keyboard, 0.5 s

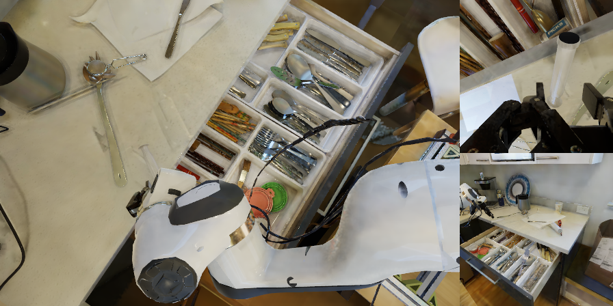R -156 674 47, -25 88 41, -88 -3 -47, 46. Camera 749, 1 99 16, 100 -1 0

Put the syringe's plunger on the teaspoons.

-
